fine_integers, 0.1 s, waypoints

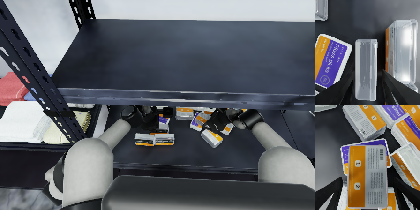R 468 -166 58, 35 46 -81, 81 -59 1, 75. L 427 76 55, 4 -37 -93, -100 -4 -3, 40. Camera -33 41 783, 63 4 -78, 5 -100 -1
46829,-16582,5785,-24599,-12537,-7993,7493,42659,7625,5546,20586,-19960,4223,4031

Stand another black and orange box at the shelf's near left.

46692,-16640,4896,-24561,-12421,-7843,7297,42693,6101,8582,20380,-20209,4487,4276
